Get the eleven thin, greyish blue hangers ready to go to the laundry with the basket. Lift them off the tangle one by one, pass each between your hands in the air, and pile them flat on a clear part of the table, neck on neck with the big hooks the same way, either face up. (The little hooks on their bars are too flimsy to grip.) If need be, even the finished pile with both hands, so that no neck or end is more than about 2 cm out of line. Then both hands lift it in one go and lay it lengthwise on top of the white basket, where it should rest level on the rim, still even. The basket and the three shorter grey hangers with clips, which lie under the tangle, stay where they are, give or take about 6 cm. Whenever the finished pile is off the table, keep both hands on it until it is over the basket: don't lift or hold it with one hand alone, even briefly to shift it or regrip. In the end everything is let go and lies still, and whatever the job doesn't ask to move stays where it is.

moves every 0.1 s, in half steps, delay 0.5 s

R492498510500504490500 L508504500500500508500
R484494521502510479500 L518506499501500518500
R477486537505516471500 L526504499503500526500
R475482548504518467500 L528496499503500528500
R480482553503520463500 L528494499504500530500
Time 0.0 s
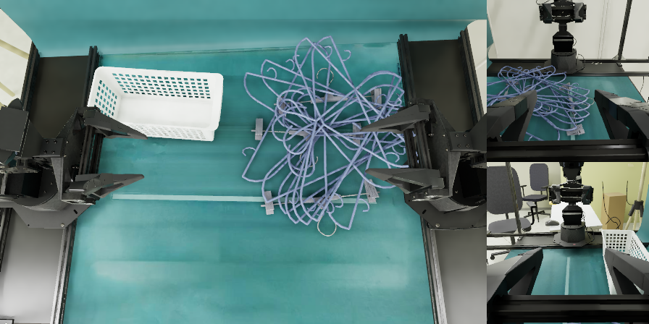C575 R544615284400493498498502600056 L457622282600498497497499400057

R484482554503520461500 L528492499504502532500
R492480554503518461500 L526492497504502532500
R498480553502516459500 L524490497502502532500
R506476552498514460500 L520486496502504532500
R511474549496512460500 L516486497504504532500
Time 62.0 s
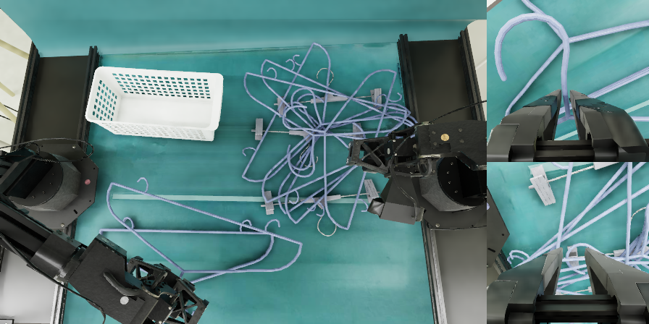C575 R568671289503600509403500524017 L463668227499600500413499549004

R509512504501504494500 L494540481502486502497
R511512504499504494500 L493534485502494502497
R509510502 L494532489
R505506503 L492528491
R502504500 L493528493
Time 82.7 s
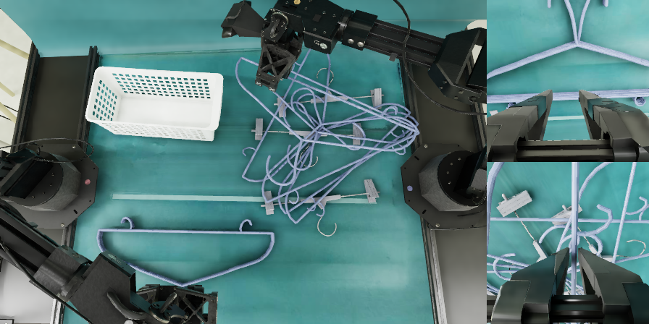C575 R517664340505600499547498588003 L470654227496600502400496508023

R450486438499504504498 L551464566497516496500
R451486436499506504498 L554478567498514498500
R453486438 L553484565498514498500
R465488454 L537488544498508498500
R470490461500502502498 L532488541497506496500
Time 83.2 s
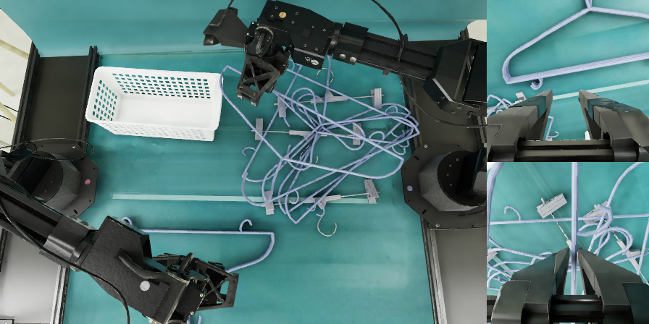C575 R509658330503600500552499585003 L478645237497600502403497522023

R471490465 L531492535497508496500
R470490463 L532492539500506498500
R475492466498500502498 L527492534500504498500
R478490470 L524494528500504498500
R481492475 L521494524
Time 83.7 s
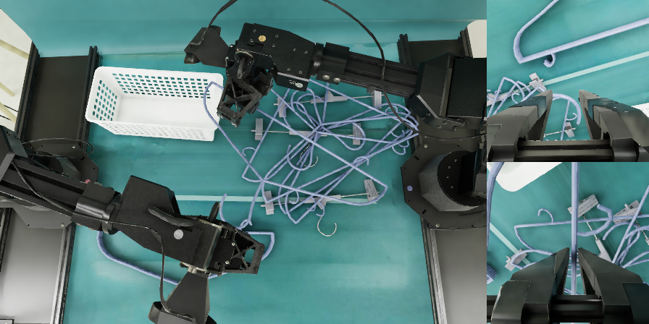C575 R501657319502600499556500583003 L487642250498600501406497533023

R481492475 L518494521498502498500
R483492477500500502498 L516492521497502496500
R483492477 L516492521
R483492475 L516492519500502498500
R486490478501500504498 L516492519
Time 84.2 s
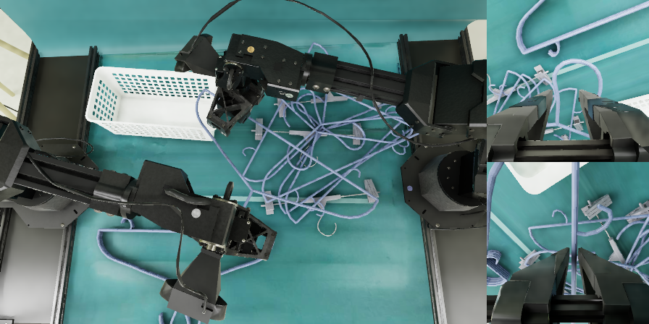C575 R497657315502600498558500582003 L491643255497600501407497538023

R488490480 L513492514
R489490486 L510492510
R490490490 L508492509
R492490489 L507492507
R492490489 L505492507
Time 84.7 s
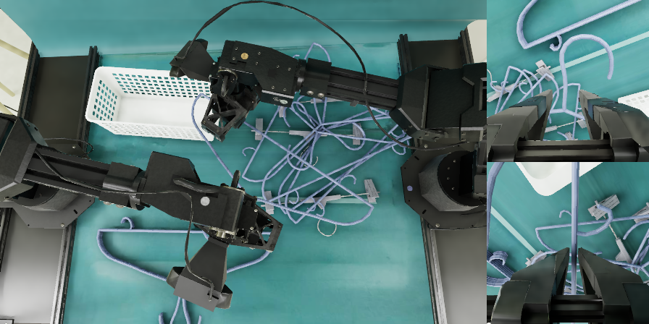C575 R495658312503600498559500581003 L493643258497600501409497540023

R492490489 L505492507
R492490489 L505492507
R497494493 L503494506
R500496498 L500496502
R500500500
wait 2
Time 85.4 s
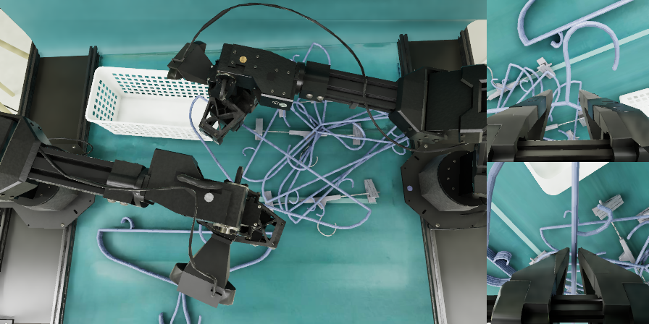C575 R494657311501600499558500581003 L494642260498600501408498540023

L503516504
L504534509
L504552511
L500560510
L497554507
L494544501
L494530501
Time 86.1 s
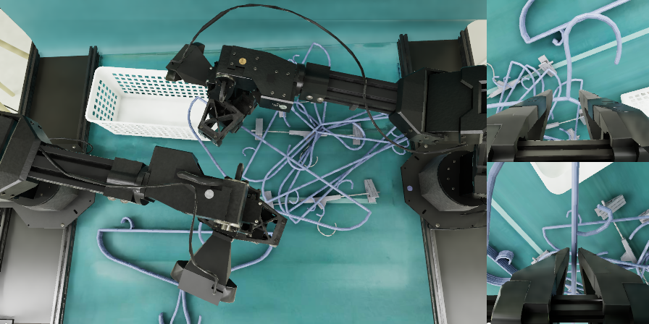C575 R494656310501600499558501581003 L495644260499600501408499540023

L494520501
L494516501
L492516502
L492514502
L494514501
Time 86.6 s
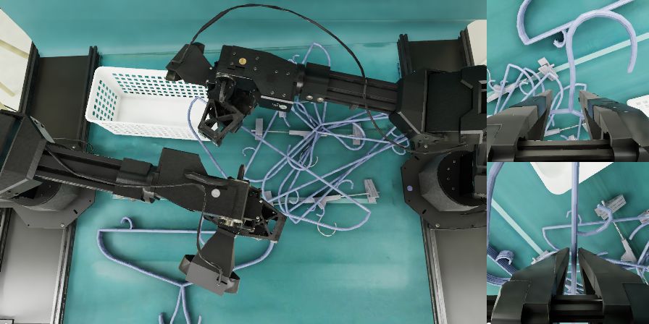C575 R494656310501600499558501581003 L496651261500600501408500540023

L496510501
L498504500500498500477
L498502500500498500477
L498500500500498500490
hold
hold
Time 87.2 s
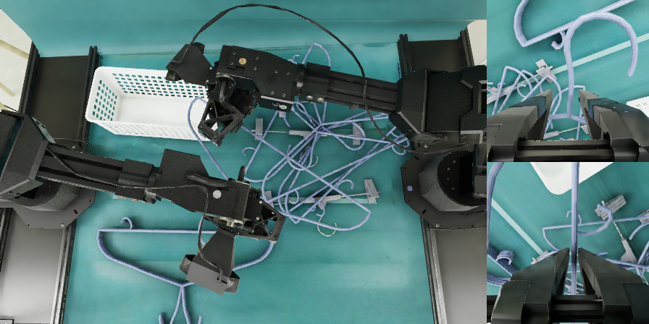C575 R494656310501600499558501581003 L496653262499600501408498540023

hold
R500498500500500500515
R500500500500500500515
R500500500500500500511
hold
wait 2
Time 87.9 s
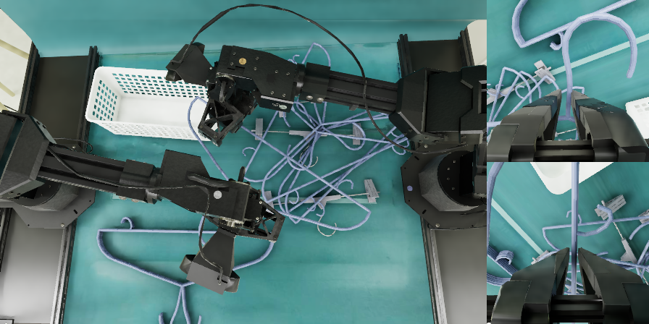C575 R494656310501600499558501581004 L495653262498600501408498540004

R500474500 L500506500
R500448500 L500516500
R506456497500488500500 L489514484500498500497
R509478496502478498500 L476510468500494500497
R528498488502464498500 L462506448500492498497
R546502477502458500500 L452502432500492498497
R563508466502458500500 L449502426500492498497
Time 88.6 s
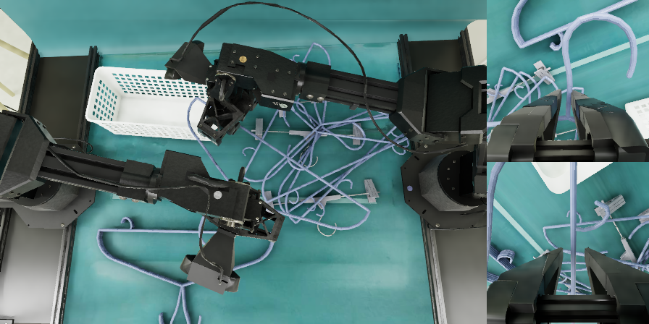C575 R493652310500600499558501581016 L495654262498600501408498539004

R569514458502460500500 L448504429500490498497
R571524458502462498500 L448508431500488498497
R572526460502464498500 L450510430500488498497
R572530462502468498500 L452514430500486498497
R572532462502468500500 L450516430500486500497
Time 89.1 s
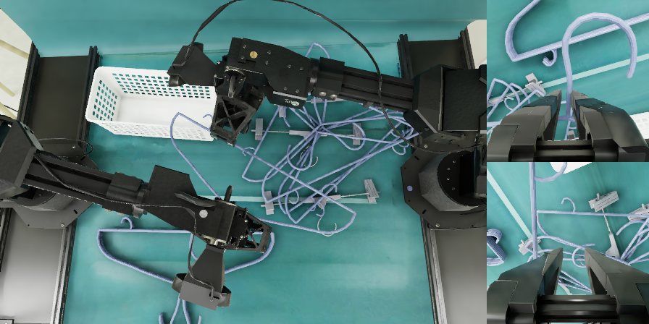C575 R499651308502600499541500591016 L489657255498600501405497531004

R572538462502468498500 L452518432500484500497
R570540462502468498500 L453522434500484498497
R570544462501470496500 L455528435500482498497
R569546464499470496500 L455534437500482498497
R566550463499468496500 L462540438500478498497
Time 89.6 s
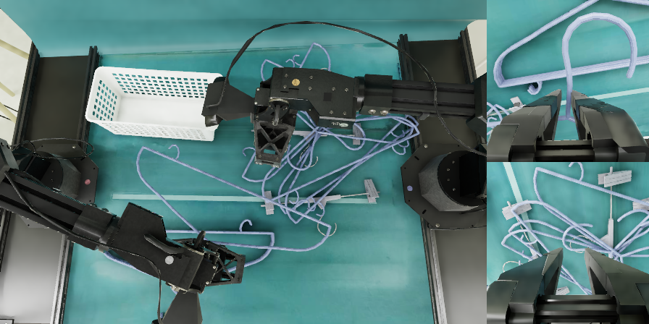C575 R515656300502600501514499599016 L477661239498600501401498517004

R565552465501466496500 L465548444500476500497
R546540475501476496500 L476540462500486502497
R537540481501478496500 L485544472500488502497
R535542483499478496500 L490546478502486502497
R535542483501476496500 L490550480502486502497
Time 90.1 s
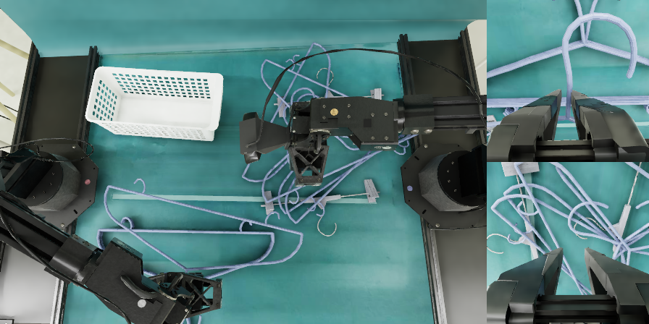C575 R529664293502600502492498600016 L468666227499600500400499499004

R530536484501480496500 L490540481502490502497
R522532488501482496500 L491536487
R517532493499484494500 L494532491
R515530493499484494500 L492532491
R515530493501486494500 L494528491502500500497
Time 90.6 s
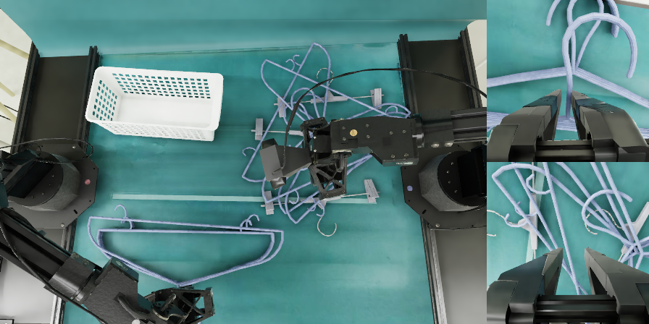C575 R536671289502600503475497597016 L465675221499600500401499484004

R515530493501488494500 L492526491
R517532493501486494500 L493526493
R517532493500488492500 L493526493
R513528495500492492500 L493520495
R511524496500494492500 L495514495
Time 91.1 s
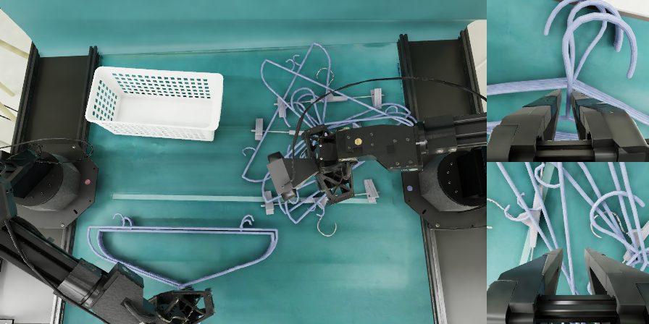C575 R538674287501600504466497594016 L465680220499600500402499480004

R513522495498494492500 L495510495
R514520497498496492500 L493510495
R511520496501496494500 L495508495
R512520498501498494500 L495510495
R510516498 L495508495
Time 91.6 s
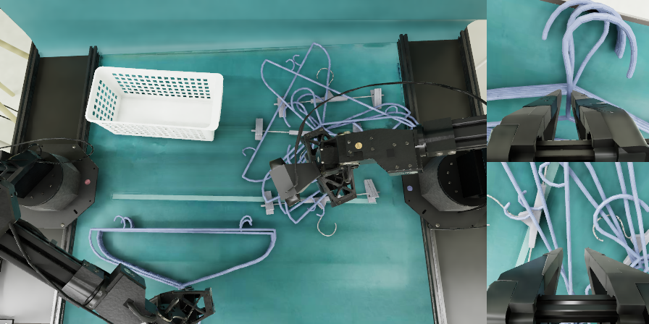C575 R539676287501600504461497592016 L465682219500600500402500479004

R506508497 L498504498
R504504497
hold
hold
hold
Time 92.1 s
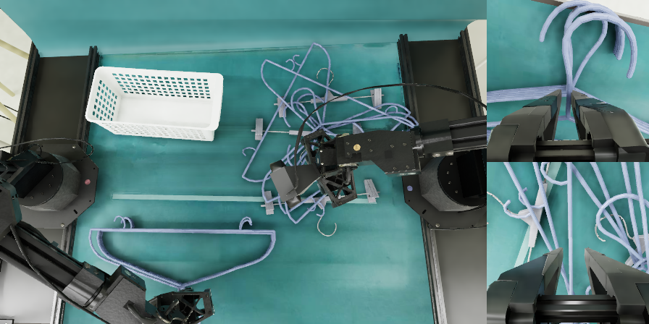C575 R540678287503600504460498592016 L464683219499600501402499481004

hold
R498526502 L502512500
R498550502 L500522500
R498568502 L500530500
R499572504 L500532500
R499556504 L502524500
R499540504 L502518500
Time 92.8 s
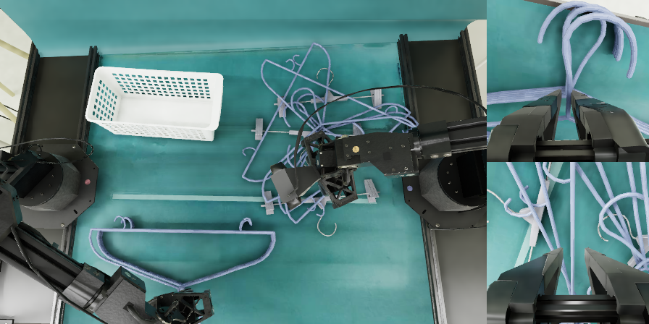C575 R540680286504600504459498591016 L464684219499600501402499481004

R499520504 L500508502
R499508504 L500504502
R501502504
hold
hold
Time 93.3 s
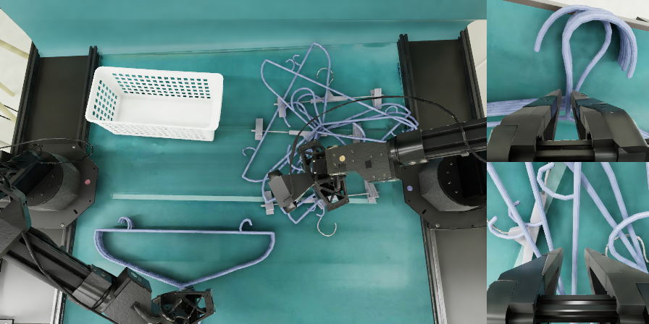C575 R540692286504600504458498591016 L464690218499600501402499481004

hold
hold
R500500502500500500484 L500500500500500500514
R500500502500500500484 L500498500500500500512
R500500502500500500495 L500498500500500500509
